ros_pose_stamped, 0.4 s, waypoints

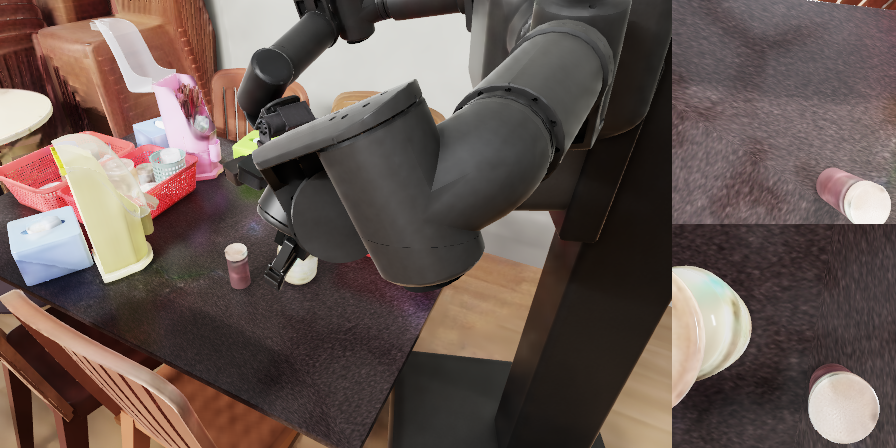R 373 -35 145, 0 0 -100, 73 -68 0, 81. L 331 167 182, 32 -11 -94, -34 -94 0, 96. Camera 169 759 700, 12 -81 -57, -99 -14 0
right_pose: {position: {x: 0.3726, y: -0.0349, z: 0.1447}, orientation: {x: 0.917, y: 0.400, z: 0.000, w: 0.001}}
right_gripper: {position: 0.0810}
left_pose: {position: {x: 0.3309, y: 0.1671, z: 0.1819}, orientation: {x: 0.970, y: -0.170, z: 0.172, w: 0.028}}
left_gripper: {position: 0.0957}

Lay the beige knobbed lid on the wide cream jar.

right_pose: {position: {x: 0.3688, y: -0.0316, z: 0.1301}, orientation: {x: 0.931, y: 0.366, z: 0.001, w: 0.001}}
right_gripper: {position: 0.0675}
left_gripper: {position: 0.0963}
